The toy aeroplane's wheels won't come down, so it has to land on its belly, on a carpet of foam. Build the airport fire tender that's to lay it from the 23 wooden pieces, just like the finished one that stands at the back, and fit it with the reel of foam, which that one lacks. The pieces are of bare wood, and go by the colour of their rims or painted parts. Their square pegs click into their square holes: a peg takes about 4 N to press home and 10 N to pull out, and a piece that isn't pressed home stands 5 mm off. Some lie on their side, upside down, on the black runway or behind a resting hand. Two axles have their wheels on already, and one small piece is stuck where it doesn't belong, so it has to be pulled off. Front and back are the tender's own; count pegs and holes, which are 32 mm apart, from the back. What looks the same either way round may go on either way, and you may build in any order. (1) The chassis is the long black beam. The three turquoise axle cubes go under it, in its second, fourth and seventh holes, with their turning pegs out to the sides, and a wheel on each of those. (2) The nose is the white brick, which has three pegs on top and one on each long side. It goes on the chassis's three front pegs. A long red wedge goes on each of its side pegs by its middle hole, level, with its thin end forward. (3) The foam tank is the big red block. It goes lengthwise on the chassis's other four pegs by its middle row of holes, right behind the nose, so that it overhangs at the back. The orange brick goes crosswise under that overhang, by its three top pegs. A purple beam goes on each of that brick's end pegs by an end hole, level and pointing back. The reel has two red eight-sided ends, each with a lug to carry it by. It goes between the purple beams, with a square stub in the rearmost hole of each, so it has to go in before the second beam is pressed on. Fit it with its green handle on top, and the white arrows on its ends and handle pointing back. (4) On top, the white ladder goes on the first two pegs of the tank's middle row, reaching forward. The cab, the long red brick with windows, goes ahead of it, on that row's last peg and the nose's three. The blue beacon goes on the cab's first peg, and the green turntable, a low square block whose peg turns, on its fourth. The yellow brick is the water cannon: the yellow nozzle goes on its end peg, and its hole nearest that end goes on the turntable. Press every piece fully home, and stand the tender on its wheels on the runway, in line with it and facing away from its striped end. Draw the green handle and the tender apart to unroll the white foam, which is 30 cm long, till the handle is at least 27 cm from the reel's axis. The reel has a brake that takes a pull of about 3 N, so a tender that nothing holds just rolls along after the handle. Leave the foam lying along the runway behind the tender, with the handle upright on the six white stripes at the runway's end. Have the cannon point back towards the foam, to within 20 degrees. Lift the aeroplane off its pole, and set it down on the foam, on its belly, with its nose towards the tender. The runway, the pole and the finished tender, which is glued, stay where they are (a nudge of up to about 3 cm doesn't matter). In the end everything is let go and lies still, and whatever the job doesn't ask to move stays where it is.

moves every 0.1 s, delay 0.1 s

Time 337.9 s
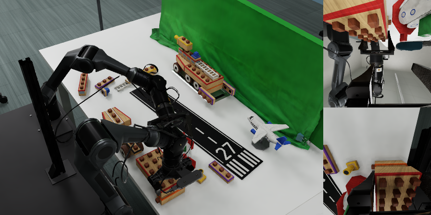C542 R505735414499600501417500444095 L509707437531526409595500532099

hold
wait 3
R500501500
R500502500
R500503500
R500503500
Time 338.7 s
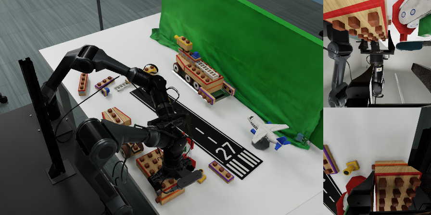C542 R505735414499600501417500444095 L509707437531526409595500532099

R500503500
R500503500
hold
hold
hold
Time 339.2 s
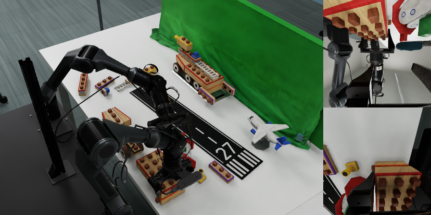C542 R505737414499600501417500444095 L509707437531526409595500532099

hold
R500502500
R500504500
R499505499499500501490
R498506498498500502490
R497507498498500502490
R496509497497500503490
R495511496497500504490
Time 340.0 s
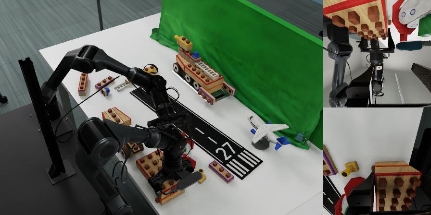C542 R505737414500600501417500444095 L509707437531526409595500532099

R494511496497500504490
R494512496497500504490
R493513495496500505490
R493512495496500505490
R493511495497500504490
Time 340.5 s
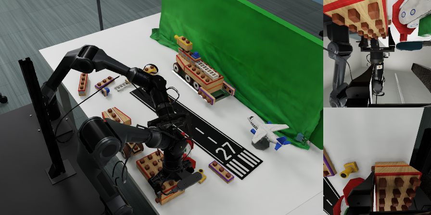C542 R505738414498600500417498444095 L509707437531526409595500532099

R493509495497500503490
R493509495497500504490
R493509495497500504490
R493509495497500504490
R493509495497500504490
R493509495497500503490
R493509495497500503490
R493509495497500504490
R493509495497500504490
R493509495497500504490
R493509495497500504490
R493509495497500504490
R493509495497500504490
R493509495497500504490 L502503511504500497500
R493509495497500504490 L504507522508499495500
R495501496498500503490 L505513542514498491500
R496493497 L507518560519497488500
R498485499499500501490 L505522573524496486500
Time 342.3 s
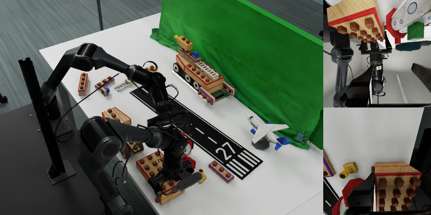C542 R505738414498600500418498443095 L509709443532532411595493532099

R500479500500500500490 L503523578526497486500
R502481501 L497523579527499487500
R503485502 L493523579527500488500
R502490501 L488522578528501490493
R501492501 L485522578528502491493
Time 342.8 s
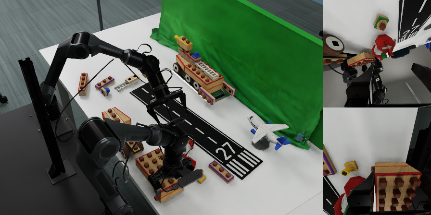C542 R504735413496600498418496444095 L507717474541553426590466526097

R502493501 L480521577528503492493
R502493502 L477520577528504493500
R502494501 L472519575528505495494
R501496500 L469519574528506496500
L464518572527507497494
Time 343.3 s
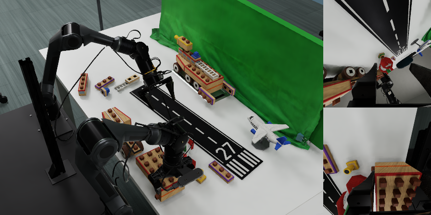C542 R505733414497600499418497443095 L497724503543573447588452505086

L461517571527507499500
L457516569527508500495
L454515567527509502500
L450514565526510503494
L447513562525511505500
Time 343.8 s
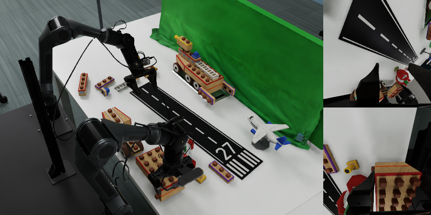C542 R505733414497600499418497443095 L479730529538587470587455479078

L444512559525512506495
L441511557524512507500
L438510553523513509494
L436509550522514511495
L436507545521514512494
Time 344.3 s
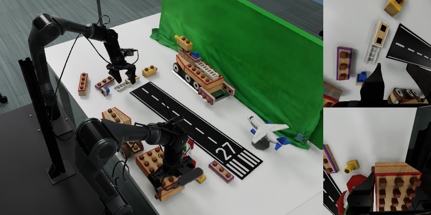C542 R505733414497600499418497443095 L455734550526596492584473453069

L436506541519514512500
L447504532516512511489
L457503525513510509491
L475501517508506506500
L487500511505503503500
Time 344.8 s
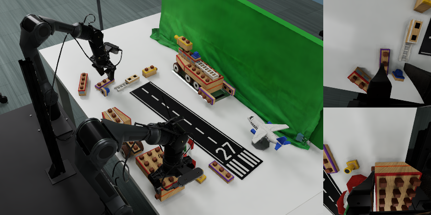C542 R505733414497600499418497443095 L433735562512599509577496437056

L495500508503501501500
L497500506
L497500506
L497500506
L498500504
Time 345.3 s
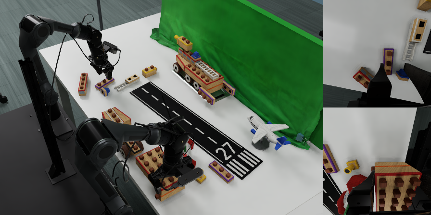C542 R505733414497600499418497443095 L432735563511599511576499435056

L499500503
hold
hold
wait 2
L502509501
L503516503
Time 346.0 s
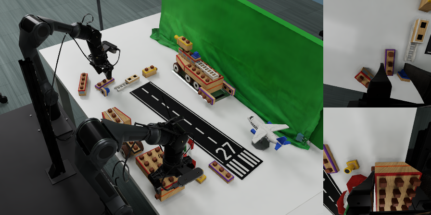C542 R505733414497600499418497443095 L431735564511599512576500435056

L503520503
L501516501
L501514501
L500514501
L500514501
